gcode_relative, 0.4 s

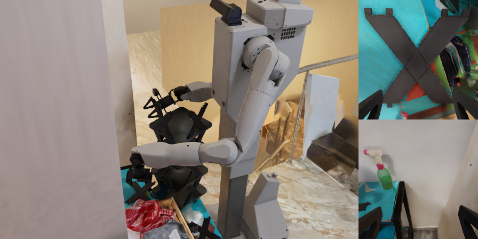R 443 -242 270, 93 1 -36, 0 -100 -2, 89. L 586 88 65, -3 -10 -99, -93 37 -1, 80. Camera 879 1502 1443, -28 -78 -56, -94 34 0

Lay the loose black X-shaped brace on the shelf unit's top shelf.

T2 G91 G1 X-2.9 Y-9.7 Z-36.4 A0.0 B0.1 C0.0 S79.6
